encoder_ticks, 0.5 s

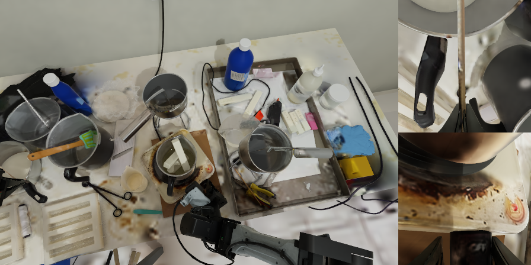R joints 64 106 45 2 47 13, 268 -41 29, 81 -1 -58, 35 -79 50, 40. L joints 34 115 107 -76 19 -31, 370 493 154, 26 -21 -94, 85 -41 33, 4. Camera 180 4 794, 35 -8 -93, -20 -98 1
2778,3254,2558,2068,2585,2199,40,2433,3361,3269,1185,2259,1698,4

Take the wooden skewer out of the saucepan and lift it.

2778,3263,2563,2056,2600,2186,30,2433,3361,3269,1185,2259,1698,1
